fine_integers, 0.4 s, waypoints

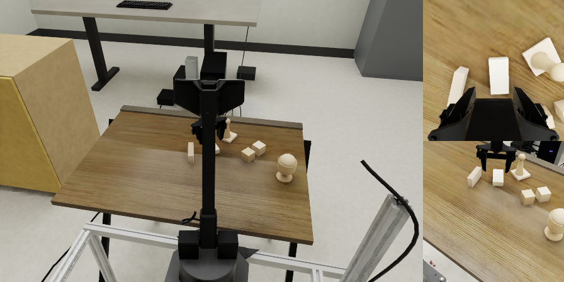R 363 61 56, 1 0 -100, 51 -86 1, 48. Camera -283 -53 562, 77 13 -62, 17 -99 0
36339,6132,5572,30260,8294,141,4759

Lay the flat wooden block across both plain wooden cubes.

36992,5371,4435,30030,9190,201,4886
